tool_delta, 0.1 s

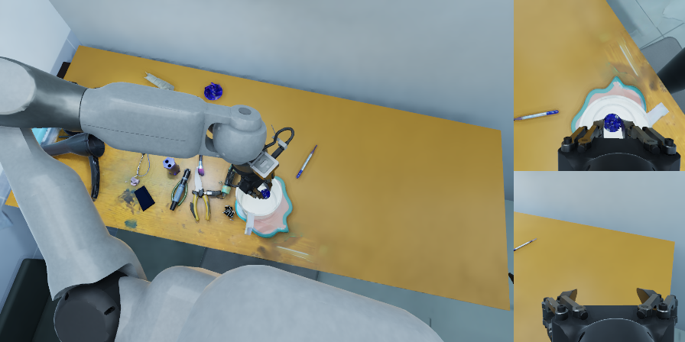R 608 726 5, -18 60 78, 98 4 20, 89. L 21 776 197, 22 97 -14, -67 5 -74, 26. Camera 946, 0 95 32, 100 0 0

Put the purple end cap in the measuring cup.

L498499512501500500486
